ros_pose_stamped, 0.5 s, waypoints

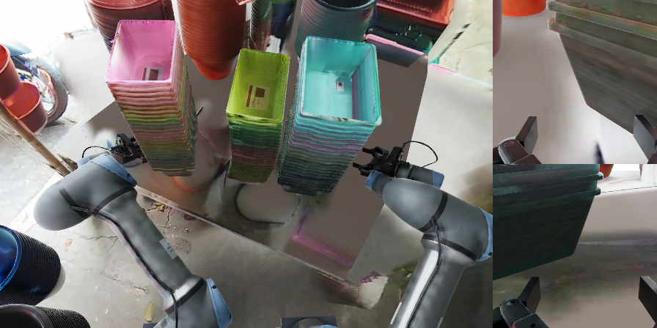R 686 -522 83, 58 73 -36, 78 -63 0, 88. L 796 368 44, 60 -68 -43, -75 -66 1, 87. Camera 71 0 1188, 47 -3 -88, -4 -100 2
right_pose: {position: {x: 0.6859, y: -0.5219, z: 0.0827}, orientation: {x: -0.744, y: -0.356, z: -0.509, w: 0.245}}
right_gripper: {position: 0.0876}
left_pose: {position: {x: 0.7963, y: 0.3679, z: 0.0440}, orientation: {x: 0.771, y: -0.344, z: 0.487, w: 0.224}}
left_gripper: {position: 0.0871}

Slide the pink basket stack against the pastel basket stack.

right_pose: {position: {x: 0.6859, y: -0.5218, z: 0.0826}, orientation: {x: -0.745, y: -0.356, z: -0.509, w: 0.245}}
left_pose: {position: {x: 0.7938, y: 0.3593, z: 0.0225}, orientation: {x: 0.771, y: -0.344, z: 0.487, w: 0.224}}
left_gripper: {position: 0.0872}
